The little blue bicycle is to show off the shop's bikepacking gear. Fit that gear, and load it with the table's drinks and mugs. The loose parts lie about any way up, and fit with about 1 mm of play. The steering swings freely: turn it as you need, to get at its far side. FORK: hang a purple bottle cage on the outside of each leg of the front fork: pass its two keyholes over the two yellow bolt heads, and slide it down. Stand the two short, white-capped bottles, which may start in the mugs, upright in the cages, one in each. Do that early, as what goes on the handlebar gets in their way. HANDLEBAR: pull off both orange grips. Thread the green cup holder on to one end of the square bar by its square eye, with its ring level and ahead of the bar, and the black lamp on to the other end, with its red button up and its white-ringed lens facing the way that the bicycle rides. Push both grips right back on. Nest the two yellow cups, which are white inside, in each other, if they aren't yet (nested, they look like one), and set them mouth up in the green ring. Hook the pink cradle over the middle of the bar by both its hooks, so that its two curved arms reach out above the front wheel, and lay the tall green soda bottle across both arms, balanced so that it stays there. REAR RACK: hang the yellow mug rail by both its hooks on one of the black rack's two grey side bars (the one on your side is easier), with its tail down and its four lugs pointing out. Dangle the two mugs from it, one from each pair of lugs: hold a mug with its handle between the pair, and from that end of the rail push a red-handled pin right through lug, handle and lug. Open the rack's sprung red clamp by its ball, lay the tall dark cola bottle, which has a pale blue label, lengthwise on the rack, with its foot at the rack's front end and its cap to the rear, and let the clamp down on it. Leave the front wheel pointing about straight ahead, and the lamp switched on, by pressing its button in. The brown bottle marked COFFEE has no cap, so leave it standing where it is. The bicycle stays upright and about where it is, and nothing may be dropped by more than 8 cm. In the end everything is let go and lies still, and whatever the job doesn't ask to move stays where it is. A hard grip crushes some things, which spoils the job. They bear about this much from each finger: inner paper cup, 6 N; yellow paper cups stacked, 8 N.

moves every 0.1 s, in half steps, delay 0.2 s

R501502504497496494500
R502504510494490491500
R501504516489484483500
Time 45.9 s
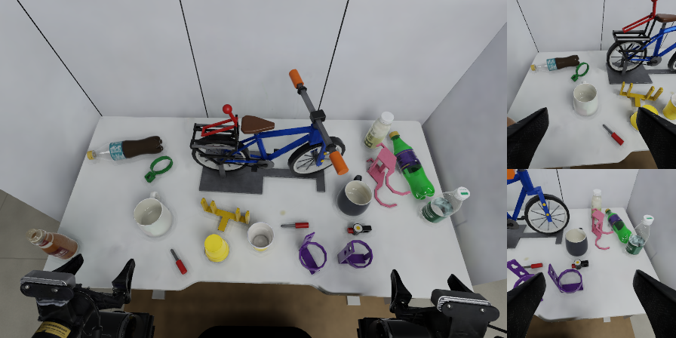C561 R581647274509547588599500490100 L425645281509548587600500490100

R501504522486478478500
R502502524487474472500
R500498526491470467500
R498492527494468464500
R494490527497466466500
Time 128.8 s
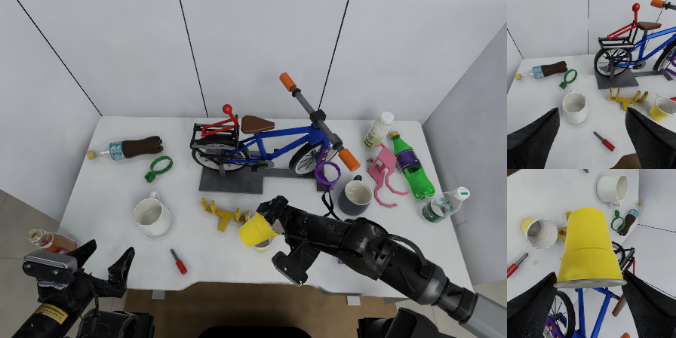C561 R508647302447572545433432530073 L428640286515548586598500482074

R494530515525478464500 L493498505
R494528515525478464500 L495498505
R496526513526478461500 L496496503
R496526513526478461500 L496496503
R496526515526480461500 L496496503
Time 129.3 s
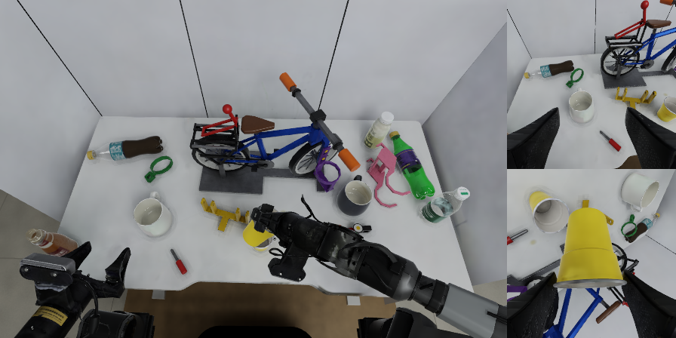C561 R507654304458576550415448507073 L427640286514548587599501484074

R494526515527480463500 L498496502
R494526515526480461500 L498496502
R494526513525480464500 L500496502
R496526513525480464500
R496526513525482466500
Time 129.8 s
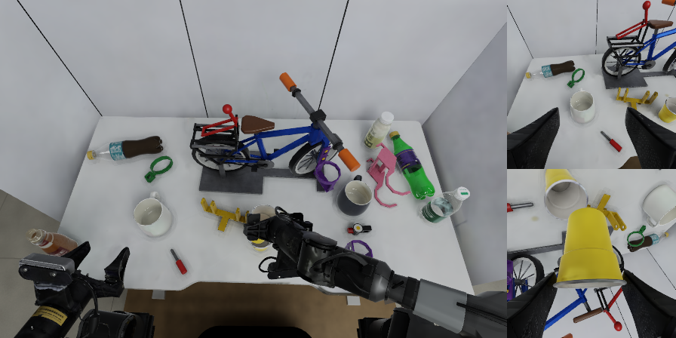C561 R505659307468575558405472484073 L427640286513548587599501485074

R496530511523484466500
R499532508517490477500
R505528505508496487500
R507524503505500493500
R504522501
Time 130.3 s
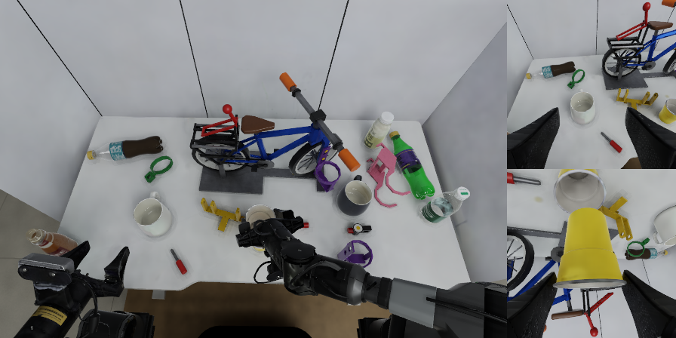C561 R503664308474572565405492471073 L427640286513547587599501485074

R502522502
R500522502501500496500
R502520500
R502514500
R502510500
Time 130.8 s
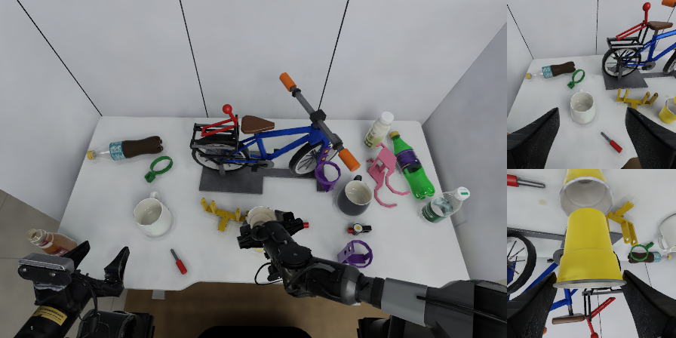C561 R504668309476572565405494471073 L427640286513547587599501485074

R502506500
R502506500
R502506500
R502504500
R502504500
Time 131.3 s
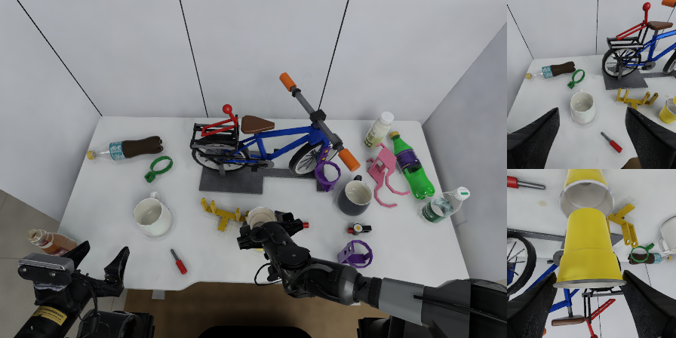C561 R504669309476571566405494471073 L427640286513547587599501485074

hold
hold
hold
hold
hold
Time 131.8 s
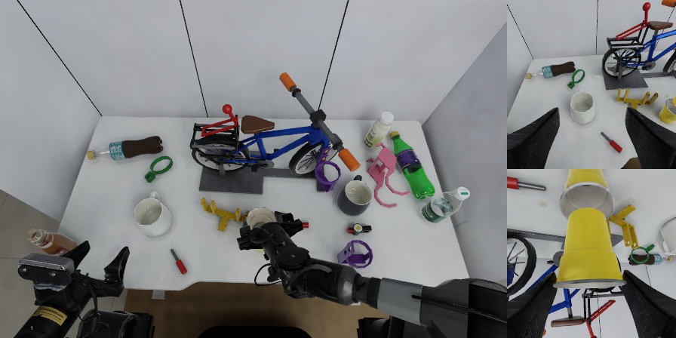C561 R504669309476572566405495471073 L427640286513547587599501485074

R500506500
R500512498
R500514498
R500514498
R498514498498498502500
R498514500
R498514500
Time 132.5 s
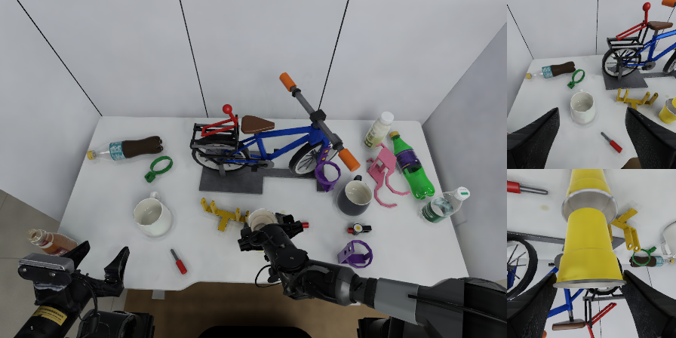C561 R504672308477572566404495471073 L427640286513547587599501485074

R498516502
R500512502
R500514502
R500514502
R500512502
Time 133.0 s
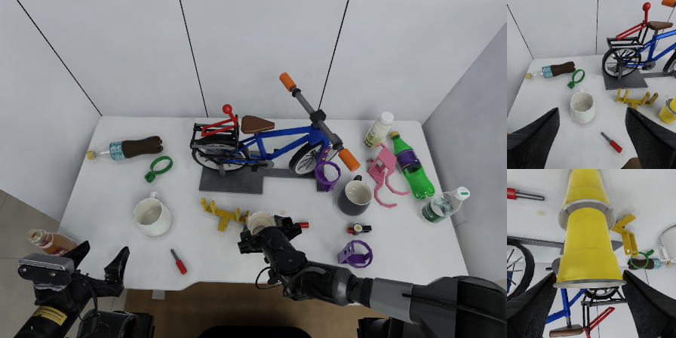C561 R504675308475572565405495470073 L427640286513547587599501485074

R500514502
R500514502
R500512502
R500512502
R500514502
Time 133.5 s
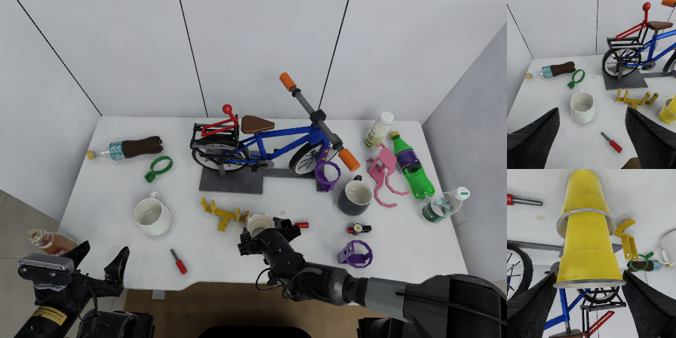C561 R503678308475572565405494469073 L427640286513547587599501485074

R500512502
R500512502
R500514502
R500512502
R500512502
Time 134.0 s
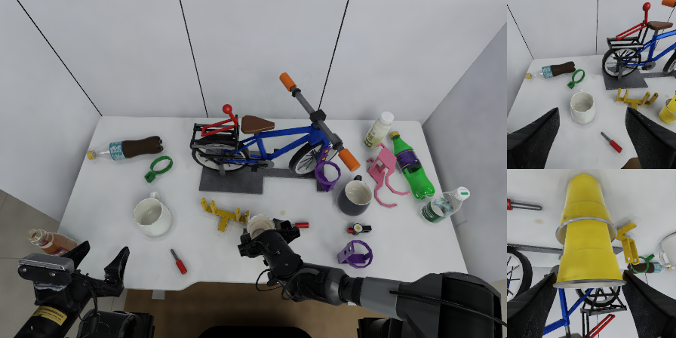C561 R503680308475572565405494469073 L427640286513547587599501485074

R500512502
R500510502
R502512502
R502514502
R502512502
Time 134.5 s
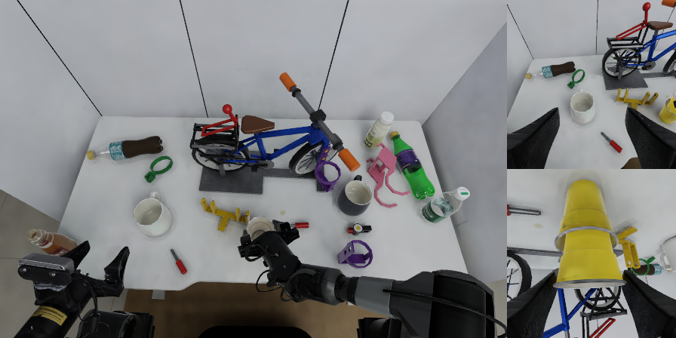C561 R503683308475572565405494469073 L427640286513547587599501485074

R500512502
R500512502
R500516502
R502516502
R502516502
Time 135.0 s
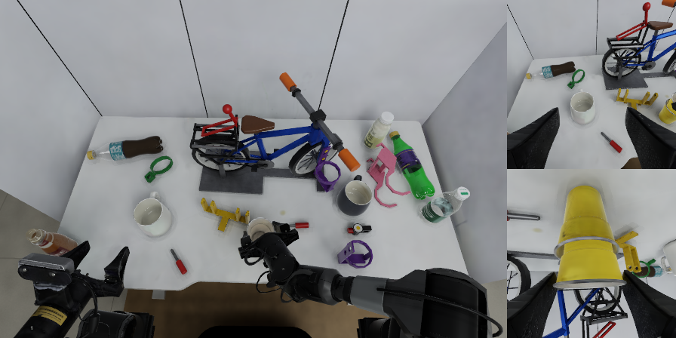C561 R503686308475572565405494469073 L427640286513547587599501485074

R500516502
R500516502
R500516502
R502512502
R502506502
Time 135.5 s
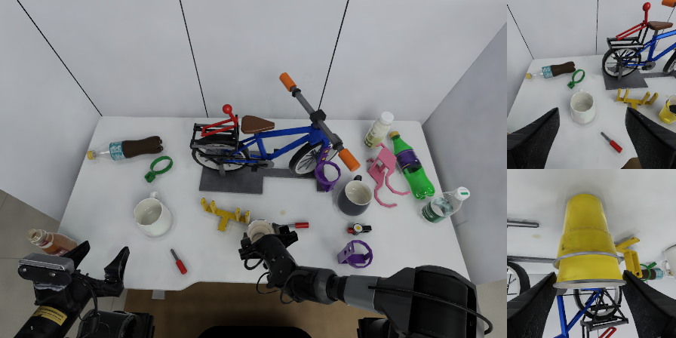C561 R503689308475572565405494469073 L427640286513547587599501485074

R502504502
R502504502
R504504501
R504502501
R504502501
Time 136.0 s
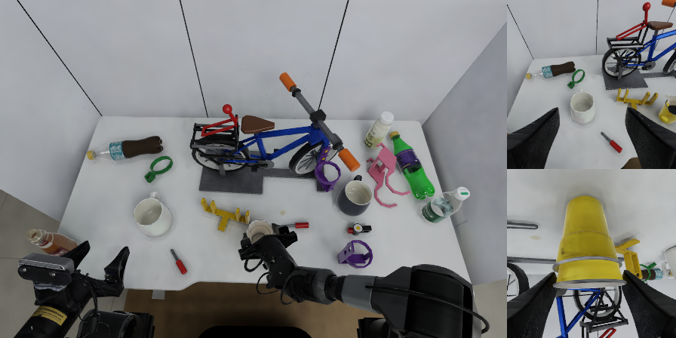C561 R503690308475571565405494469073 L427640286513547587599501485074

R502502502
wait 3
R500502500500502500524
R500502500500502500524
R500500500500500500512
hold
R500496500
hold
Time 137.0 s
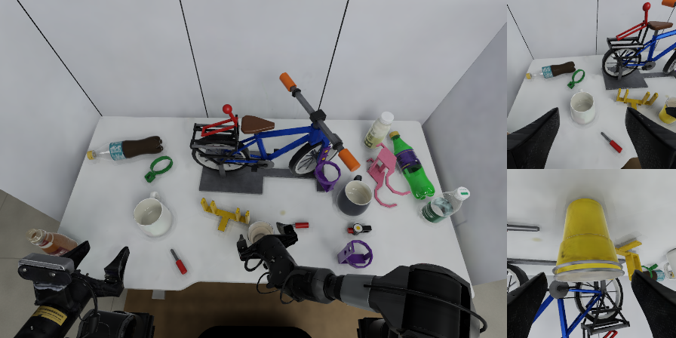C561 R503691308475572565405494469096 L427640286513547587599501485074

R506480485
R511464470
R516450459
R521442454
R515458469
R512478486
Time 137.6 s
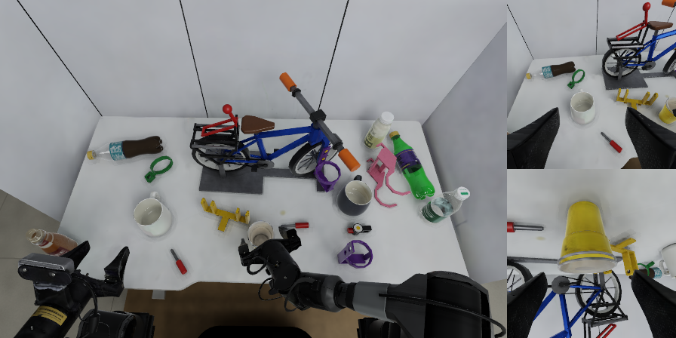C561 R505684302474572564405493470096 L427640286513547587599501485074

R508490497
R504492499
R502492500
R502492502
R502492502
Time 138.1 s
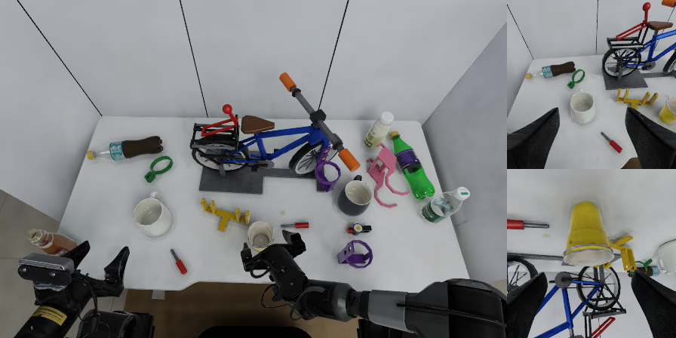C561 R506682300475572564405494470096 L427640286513547587599501485074

R500494502
R500498500
hold
hold
hold
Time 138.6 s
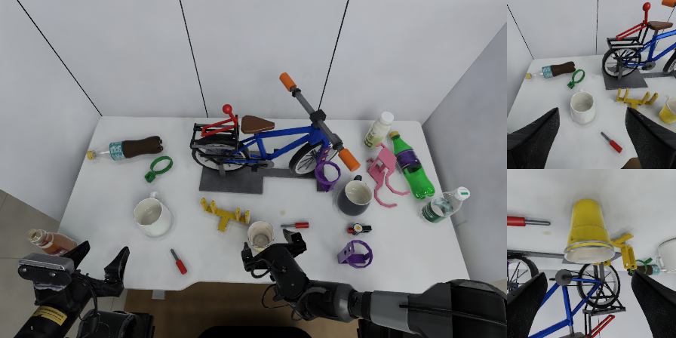C561 R506682300475572565405494470096 L427640286513547587599501485074

hold
R503500508494506503500
R506498513491512506500
R507494521485518508500
R502488526482522515500
R494484527479524522500
R488482524476524526500
R481478521474524528460
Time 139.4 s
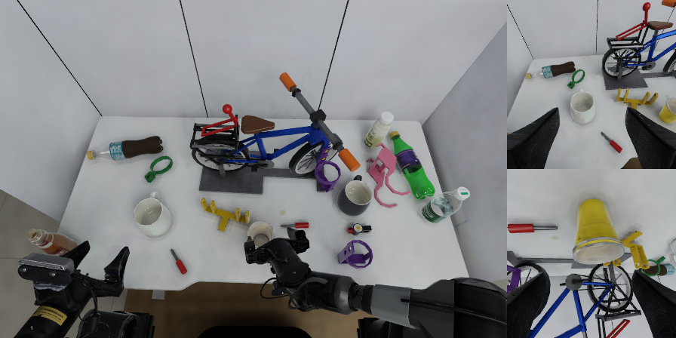C561 R509681304480577561402488484096 L427640286513547587599501485074

R477476520473524533460
R472478517473524535460
R470482515475524534471
R470484515475526534485
R470488515475526534500
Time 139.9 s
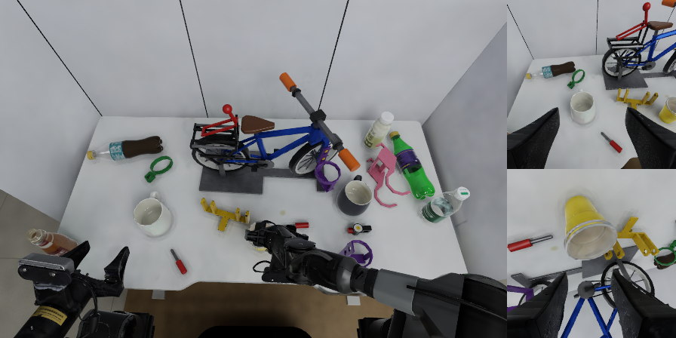C561 R507679307477583551404471505043 L427640286513547587599501485074

R470494515475528532500
R472498515476528530500
R472500515476530530500
R472500517476530530500
R470500517474532530500
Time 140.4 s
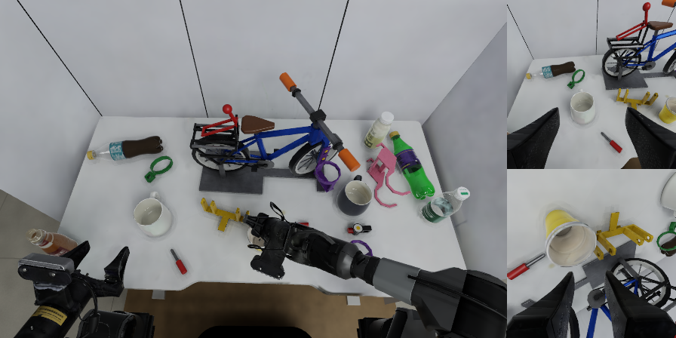C561 R503677308469586540417455532033 L427640286513547587599501485074

R471500519474532530500
R469498519476532530500
R469498521476532530500
R469498523476534528500
R469498523476534528500
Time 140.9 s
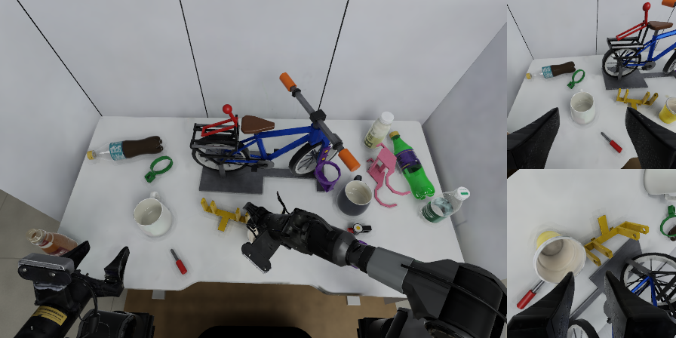C561 R499678309462587532435451557033 L427640286513547587599501485074

R468496525476534528500
R468496525474536530500
R466496530474536530500
R466496532476536528500
R467496534476536528500
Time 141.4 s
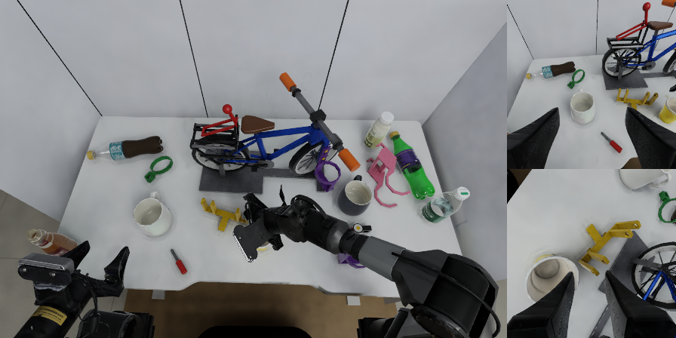C561 R494678311454586524458455579033 L427640286513547587599501485074

R467496534476536528500
R465496536476536528500
R465496538474536528500
R466498542474538528500
R466500544476538528500
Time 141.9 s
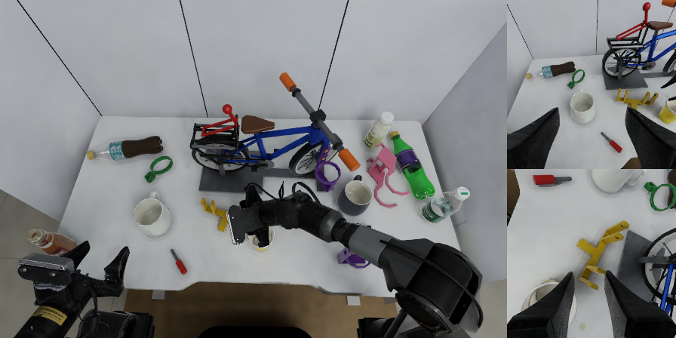C561 R488678315445582519484467593033 L427640286513547587599501485074

R465502546476538528500
R465504548476538526500
R464510552476538526500
R464516554475538524500
R466522554479534522500
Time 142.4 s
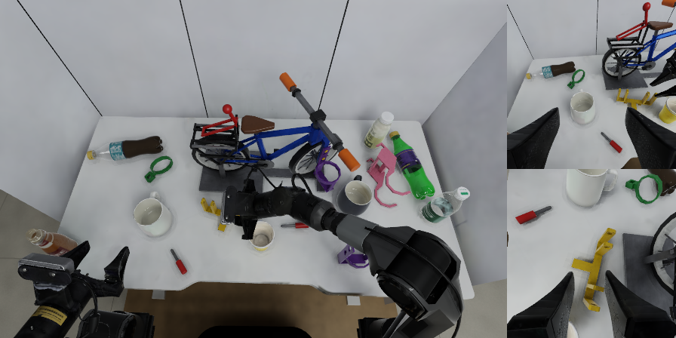C561 R481679321437575518510485598033 L427640286513547587599501485074

R469524549482530517500
R475524544486524514500
R483514535493518509500
R487512530499512506500
R486512528503508504500
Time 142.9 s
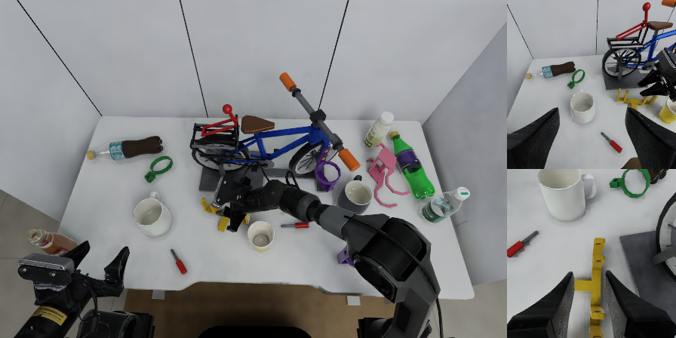C561 R475685326432571518528502596033 L427640286513547587599501485074

R486512527502506502500
R488512524502506502500
R487512522502506502500
R487512522
R485512521
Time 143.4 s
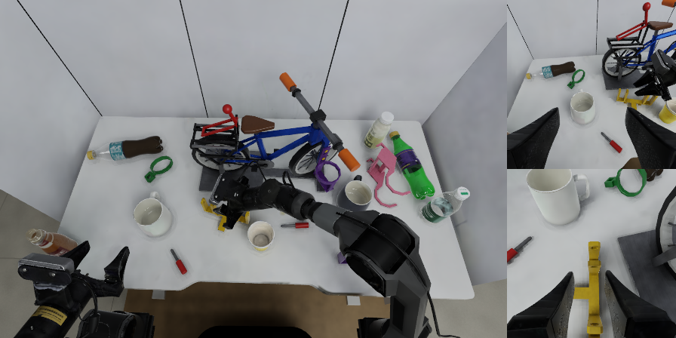C561 R474687329432570519530503595033 L427640286513547587599501485074

R489508518
R492504515
R494500515
R494500515
R494500515
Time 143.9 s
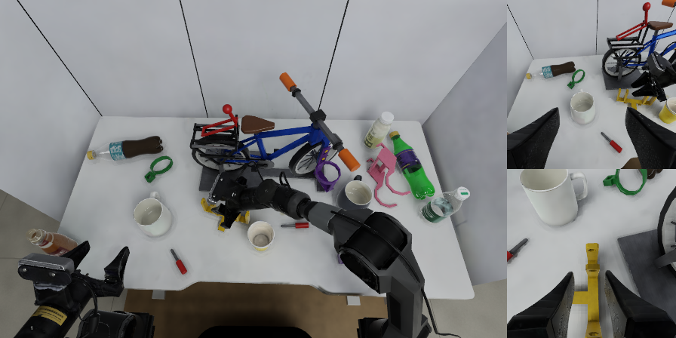C561 R472689330432570520531503595033 L427640286513547587599501485074

R496500513
R498500510
R499500506
hold
hold
hold
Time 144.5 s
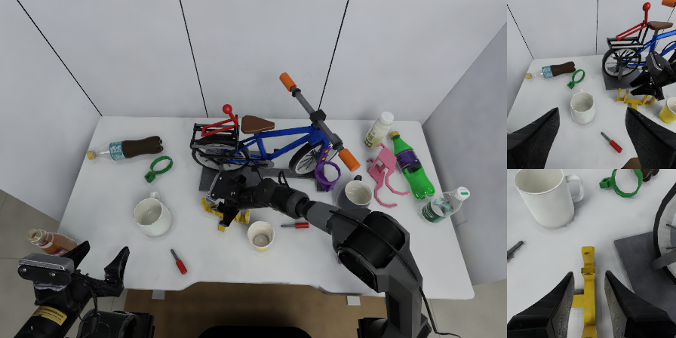C561 R472689331432570522532502595033 L427640286513547587599501485074

hold
R488510504
R479520505
R473526506
R474526504
R479522505
R486512504
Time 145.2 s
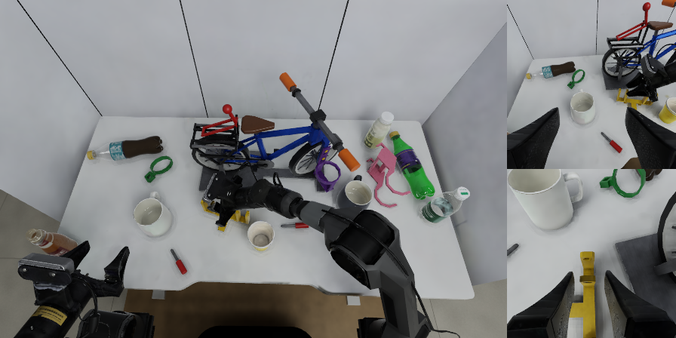C561 R468692332432570522532502595033 L427640286513547587599501485074

R488508504
R488508502
R488510502500500502500
R488512502
R486512504
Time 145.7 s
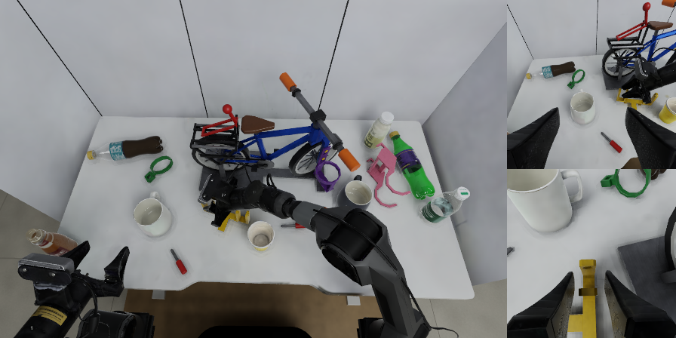C561 R465695333432570522532502595033 L427640286513547587599501485074

R490508502
R494504501
hold
hold
hold
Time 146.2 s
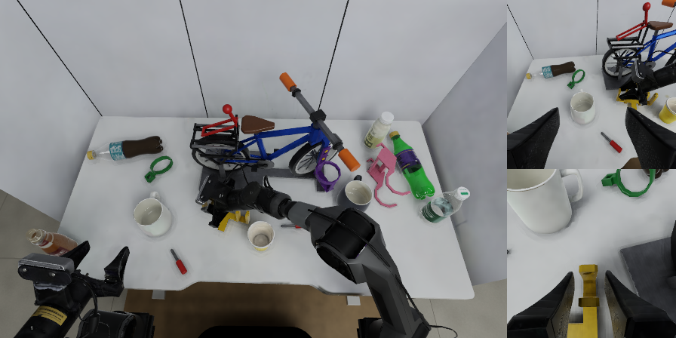C561 R463697334431569522532502595033 L427640286513547587599501485074

hold
hold
R500500498500500500473
R500500498500500500473
R500500500500500500488
R500500500500500500490
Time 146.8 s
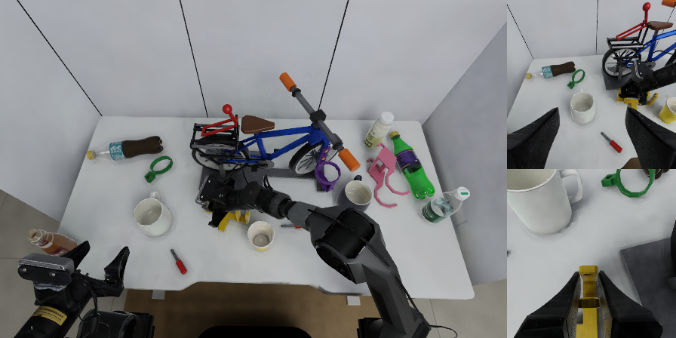C561 R463697334431569522532502595017 L427640286513547587599501485074

R500500500500500500490
R500500500500500500490
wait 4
R500484500
R500468500
R500446500
R500426500504500501490
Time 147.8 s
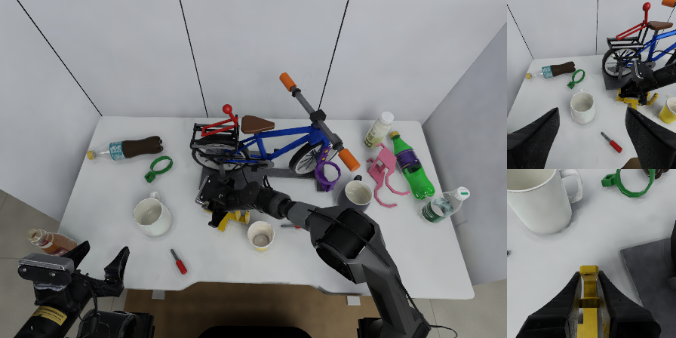C561 R463697334432570522532502595017 L427640286513547587599501485074

R496410501516498501490
R494408501529496502490
R492416501538492500490
R490426504544492499490
R493438505548492497490
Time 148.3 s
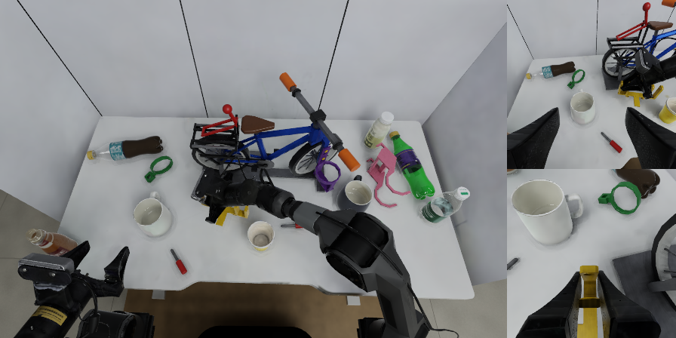C561 R462683334431567528531491595017 L427640286513547587599501485074

R492444503548492497490
R491444506550492496490
R491442506550492496490
R489442508550492496490
R491442507552492494490
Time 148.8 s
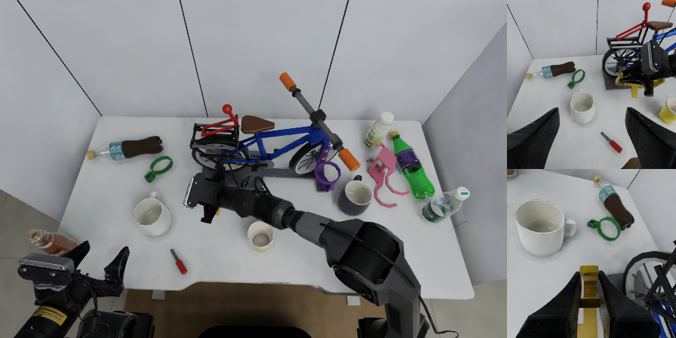C561 R459673334430557544525462589017 L427640286513547587599501485074

R491442509552492494490
R492442511551492492490
R492440513551494492490
R494440513551494492490
R494438515550496494490
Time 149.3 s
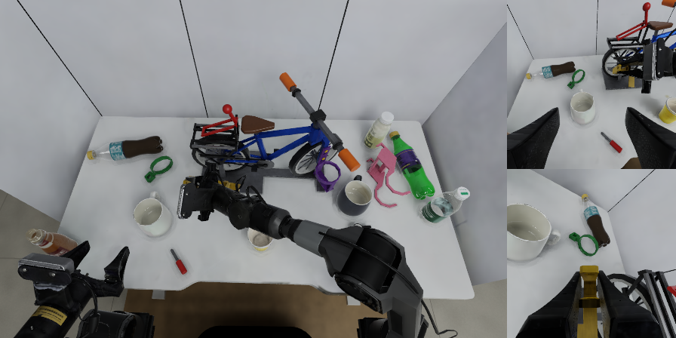C561 R456665335430544556516434573017 L427640286513547587599501485074

R494438515550498494490
R494438515551498492490
R494440515553498490490
R497444517551500490490
R499448518551500492490
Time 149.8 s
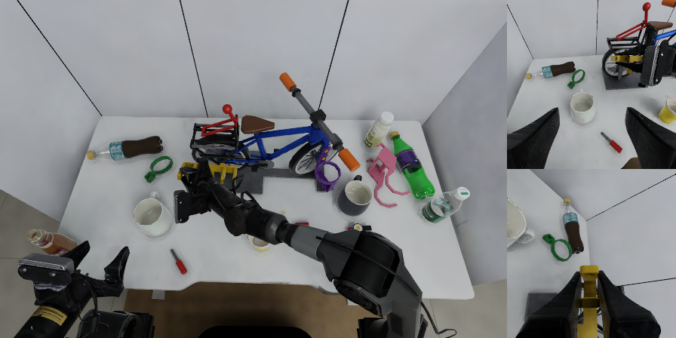C561 R455657338430529565510413549017 L427640286513547587599501485074

R499460518547502493490
R501468516543502493490
R502480514537504492490
R504486514533504493490
R504500515527504494490
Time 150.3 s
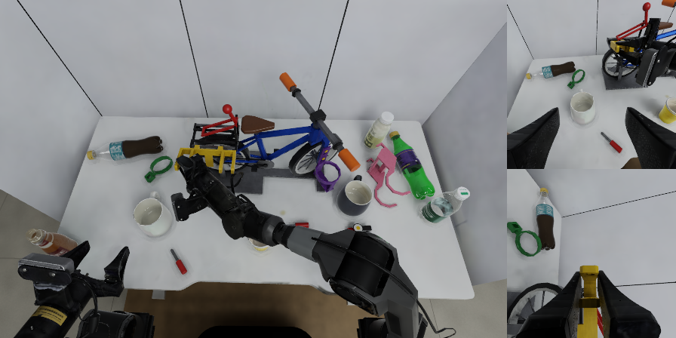C561 R454651341432513572504402522017 L427640286513547587599501485074

R505510517522502497490
R507516517516502498490
R506510511510502498490
R508506513506502499490
R508506515
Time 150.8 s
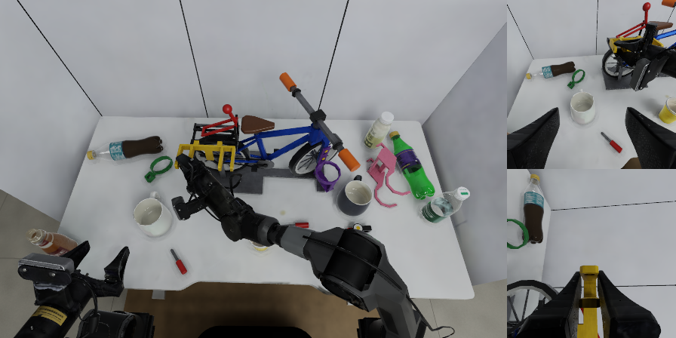C561 R454653343433506574501400509018 L427640286513547587599501485074

R509508517
R507508517
R507506517
R506498513
R504490510505500503490
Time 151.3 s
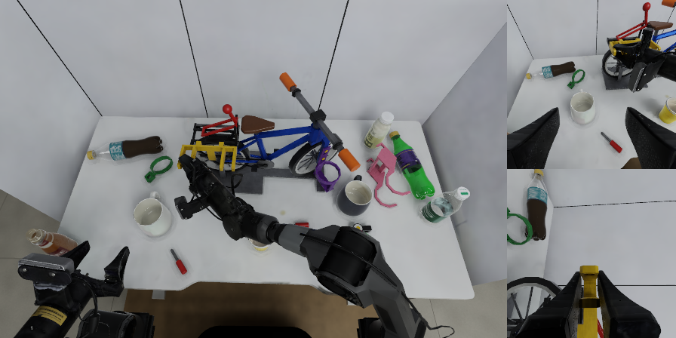C561 R454657345433507574499400509018 L427640286513547587599501485074

R503486508505500505490
R503486508505500505490
R505486507505500503490
R505486507
R503488506
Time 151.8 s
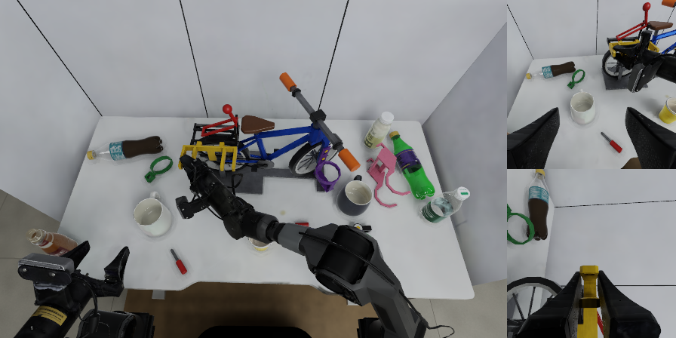C561 R455657346433507574500400509017 L427640286513547587599501485074

R503490504
R500492502
R500494500
R500496500
hold
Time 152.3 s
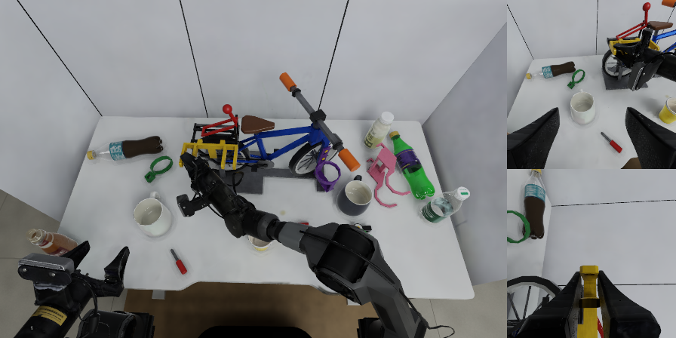C561 R455656347433505574501400507018 L427640286513547587599501485074

hold
R501500504
R501502508
R504506510500502502490
R503514508
R501520506
R499524504
R500520502
